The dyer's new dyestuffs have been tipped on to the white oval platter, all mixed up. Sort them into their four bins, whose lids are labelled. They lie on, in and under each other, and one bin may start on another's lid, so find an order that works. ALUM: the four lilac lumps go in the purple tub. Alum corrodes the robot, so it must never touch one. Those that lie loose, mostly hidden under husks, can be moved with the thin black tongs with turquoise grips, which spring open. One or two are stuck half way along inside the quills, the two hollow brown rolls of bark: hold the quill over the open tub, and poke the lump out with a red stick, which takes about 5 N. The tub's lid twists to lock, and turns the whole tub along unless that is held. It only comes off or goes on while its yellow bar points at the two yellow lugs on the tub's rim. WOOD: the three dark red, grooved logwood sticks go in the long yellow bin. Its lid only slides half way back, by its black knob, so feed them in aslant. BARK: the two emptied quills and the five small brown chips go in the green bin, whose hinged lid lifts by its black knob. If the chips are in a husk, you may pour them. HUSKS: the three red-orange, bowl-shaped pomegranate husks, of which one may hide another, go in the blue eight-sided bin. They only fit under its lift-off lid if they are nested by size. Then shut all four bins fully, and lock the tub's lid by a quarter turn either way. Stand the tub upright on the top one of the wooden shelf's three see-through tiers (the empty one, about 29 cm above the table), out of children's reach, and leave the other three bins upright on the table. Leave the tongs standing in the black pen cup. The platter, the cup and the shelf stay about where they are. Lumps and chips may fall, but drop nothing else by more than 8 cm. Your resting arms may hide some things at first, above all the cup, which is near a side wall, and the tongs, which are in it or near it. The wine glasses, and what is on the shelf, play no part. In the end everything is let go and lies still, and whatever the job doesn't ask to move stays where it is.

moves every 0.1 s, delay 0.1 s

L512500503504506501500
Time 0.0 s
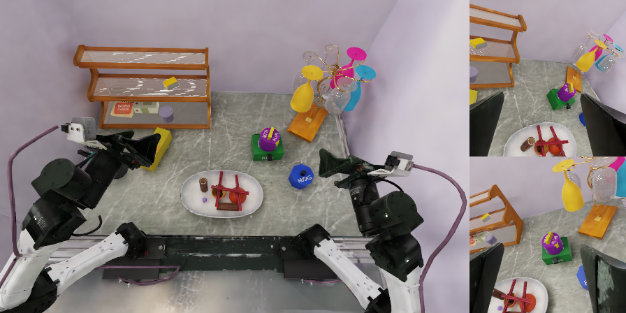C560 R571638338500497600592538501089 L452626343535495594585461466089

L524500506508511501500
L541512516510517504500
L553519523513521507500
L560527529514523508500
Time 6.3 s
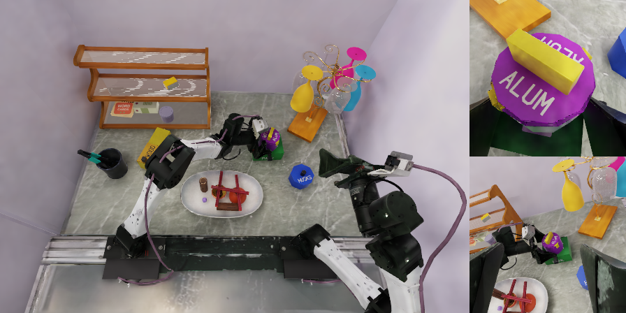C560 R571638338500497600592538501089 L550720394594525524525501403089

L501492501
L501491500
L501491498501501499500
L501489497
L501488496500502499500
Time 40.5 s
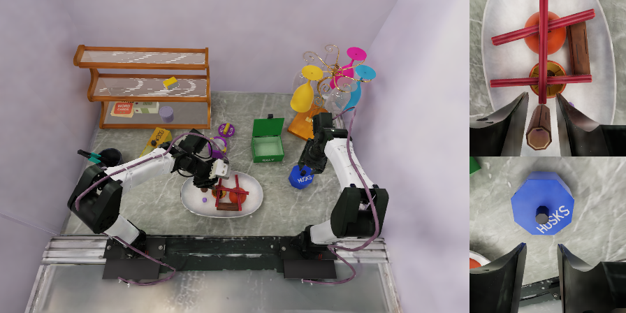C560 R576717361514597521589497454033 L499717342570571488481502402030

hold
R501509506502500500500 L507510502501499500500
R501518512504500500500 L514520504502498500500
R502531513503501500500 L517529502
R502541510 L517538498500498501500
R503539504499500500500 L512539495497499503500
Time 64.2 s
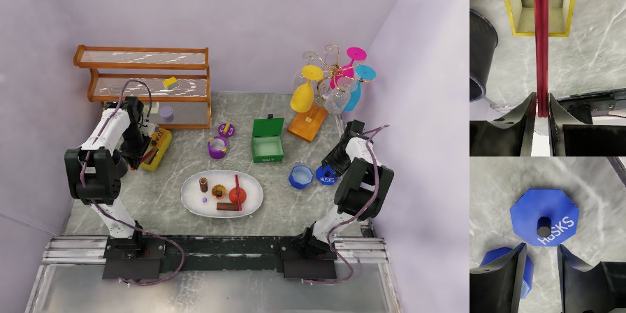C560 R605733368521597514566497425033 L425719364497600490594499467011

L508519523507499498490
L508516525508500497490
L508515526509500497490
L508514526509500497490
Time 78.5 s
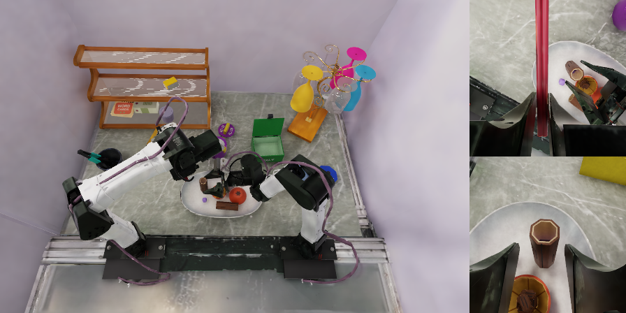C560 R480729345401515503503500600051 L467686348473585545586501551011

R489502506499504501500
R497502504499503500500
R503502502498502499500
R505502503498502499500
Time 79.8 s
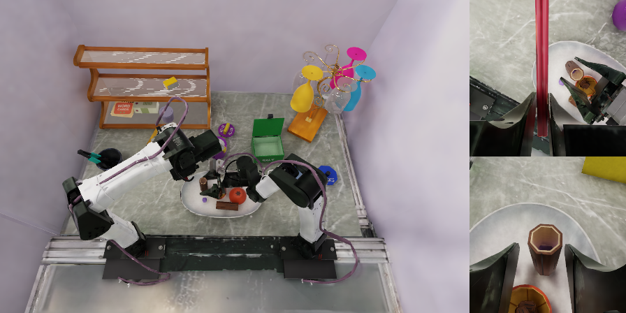C560 R478731345401516503504501600051 L467686348473585545586501551011

R501499502
hold
hold
hold
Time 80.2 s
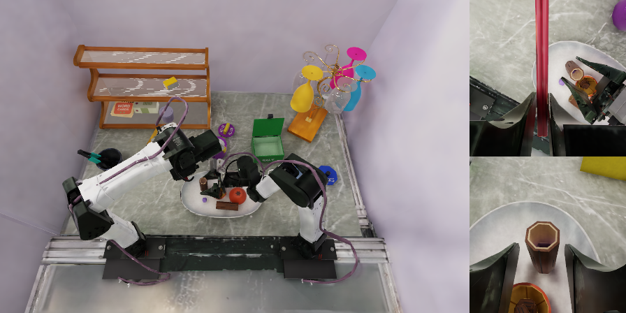C560 R478731345401516504505502600051 L467686348473585545586501551011

hold
R500498500
R500498500500500501460 L499495508503515502490
R500497500500500501460 L498489517507531504490
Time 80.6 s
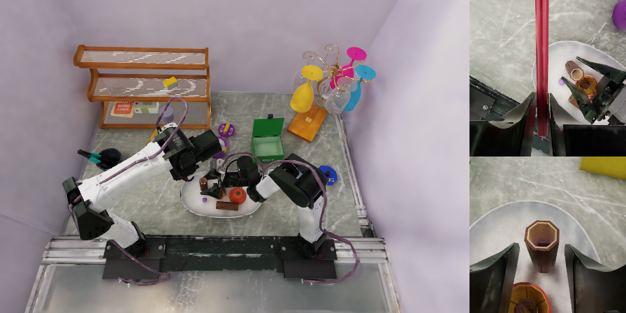C560 R478731345401516504505502600046 L467686348473585544587502550011

R499497500500500501460 L495481520510547502490
R499497500501500501473 L494472521513557499490
R499498500501499501473 L494465519516562498490
R499498500501499500473 L497464518518565498490
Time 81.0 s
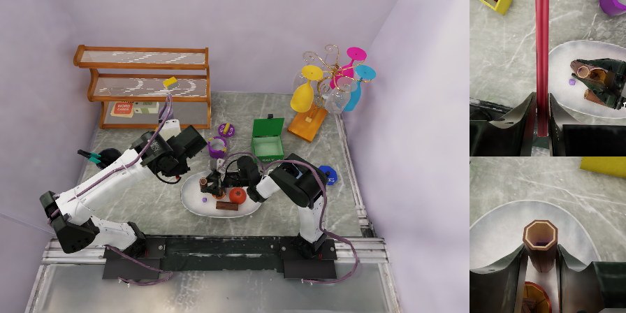C560 R479731345401516505505503600028 L464683350491583555599501515011

R500498499500499499490 L495467519520561499490
R501499498498500498490 L493468520521556500490
R500485500500500498490 L494475518517539499490
R499474503501501499490 L497480515513524498490
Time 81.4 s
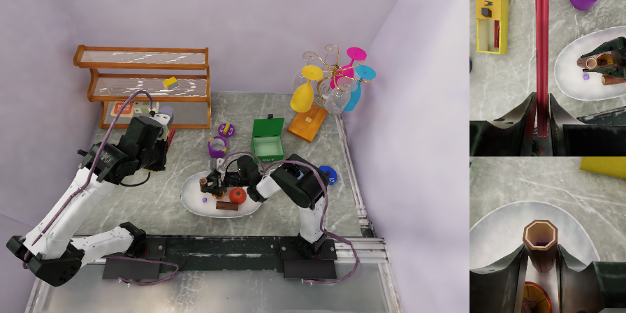C560 R479730345402517504505503600028 L457674352520575563595500470011

R493454512512504505490 L505486511509513498490
R487439521523506510490 L506489510506506497490
R482427525533508516490 L507491509505503497490
R480420526538509520490 L506493508504501498490
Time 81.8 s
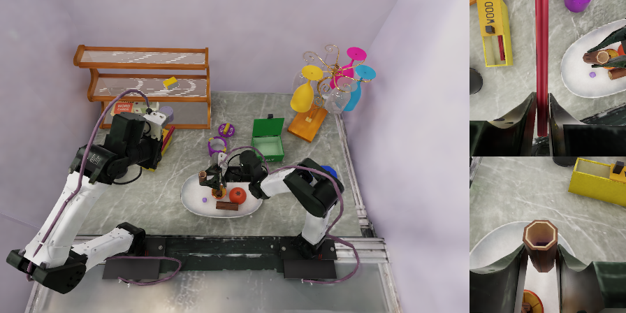C560 R478717348401510509508493599028 L455672353527573563591502458011

R482438519531506517490 L506493508504500498490
R486456514523504512490 L506493508504500498490
R492476510514502507490 L505492508505500497490
R494487506509501504490 L505491508505500497490
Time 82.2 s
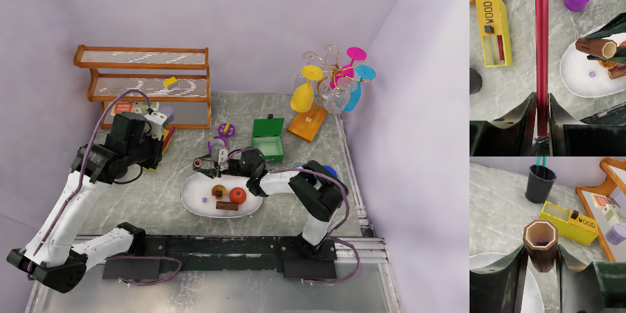C560 R473701354401493514516470594028 L456673353527573562591502458011

R494491504506501503490 L505491508505500497490
R494493504505501502490 L505492508505500497490
R494493504505501502490 L504492508504500498490
R494494504505501502490 L503494506503500498490
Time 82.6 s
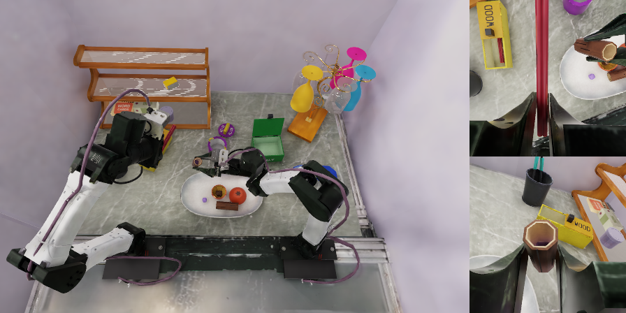C560 R473700354401492514516468593028 L456672354528572564591502458011

R495495503504501501490 L502496503
R496500501 L501497502
R498505500
R499506500
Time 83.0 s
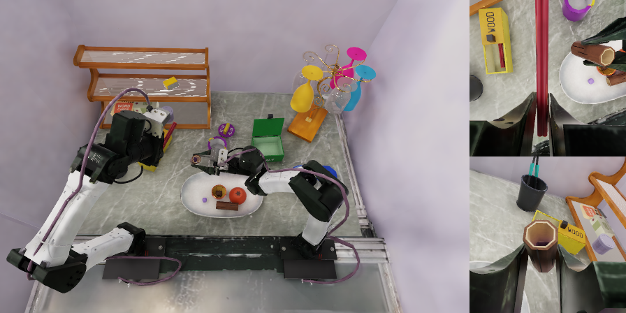C560 R472697355402489515517464592028 L457671355529570565591502458011

R500506501
R500505501
R500503500
hold
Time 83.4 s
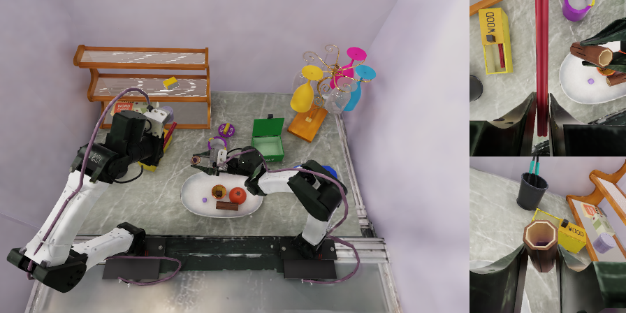C560 R472699356402490515517464592028 L457671355529570565591502458011

hold
hold
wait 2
R512513524496510497490 L509504494488495491490
R523526549494520493490 L517506489476489482490
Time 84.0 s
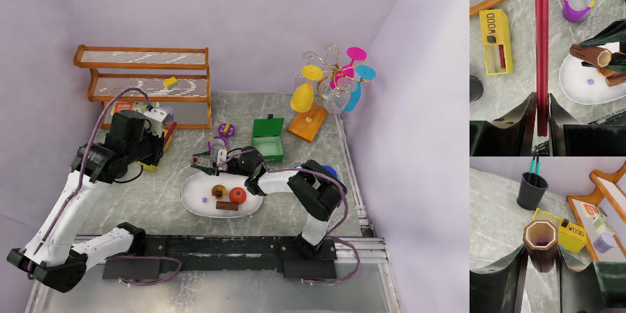C560 R472699356402490515518464592028 L457670355529570566591501458011

R535534571492528491490 L531504493460480472490
R543538585492534490490 L539504497448472465490
R544533584493533491490 L545502505441468461490
R541528577495530493490 L547500506439467459490
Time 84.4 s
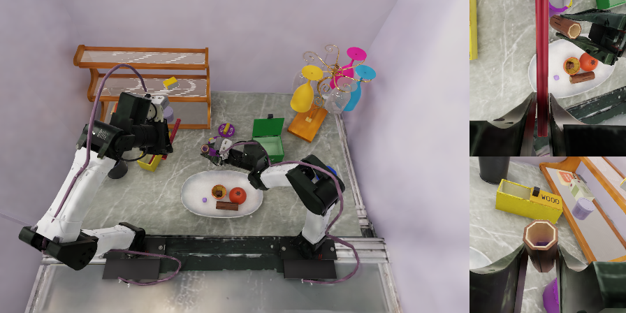C560 R480707375408499540538468587028 L464669359537579548593469480011

R528522554498520496490 L546493508440467458490
R517518533501512500490 L546484511442467457490
R507517509500503500490 L546482516442468457490
R501513497500499501490 L546482521442469456490
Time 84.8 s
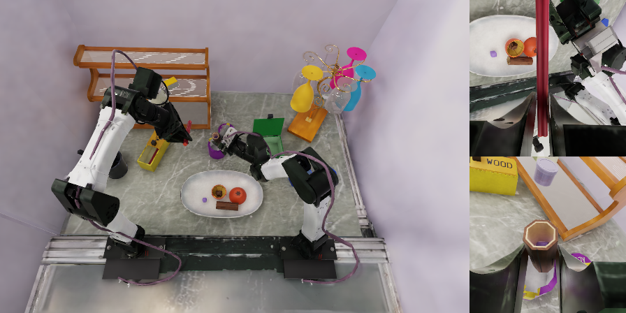C560 R489716391419506558554469579028 L476671370556580520573441533011

R498502492501497501490 L544489523444471458490
R496498489501496502490 L542494526447473459490
R497498490500496501490 L536505519458481468490
R498498491500496501490 L531514512467488476490
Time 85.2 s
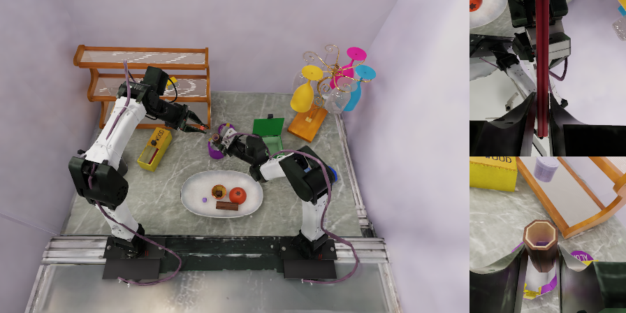C560 R489718392419506558554469578028 L487673377578562504536449578011

R499498492500497501490 L520521507480495486490
R499498492500497501490 L512525503489500492490
R499498492500497501490 L504521499494502496490
R499498492500497501490 L499517497496502499490
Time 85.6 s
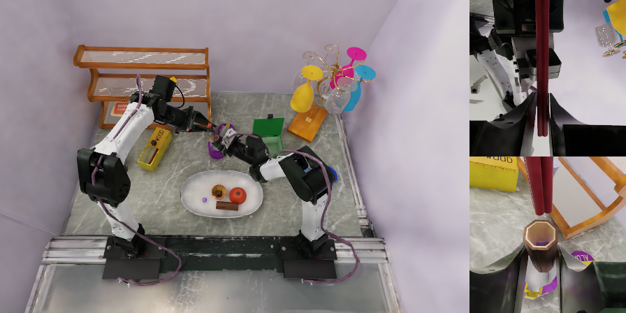C560 R489718391419506558554469579028 L492680381585553501523460589011

R499498492500497501490 L498511493496502499490
R499497493500497501490 L499507492497502499490
R498495495 L499507492497502499490
R498493497 L499507492496502499490
